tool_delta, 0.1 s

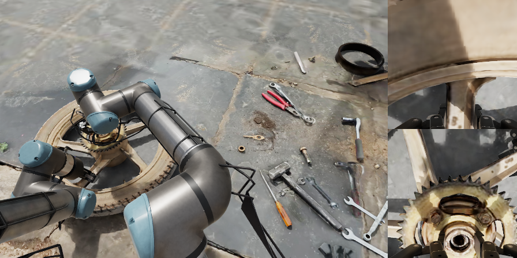R -345 815 648, -9 98 17, -87 0 -49, 41. L -381 906 507, 16 94 30, -88 0 48, 36. Camera 966, 0 78 63, 100 0 0

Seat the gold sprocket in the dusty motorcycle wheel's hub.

R501498510500500500459 L500500500500500500464
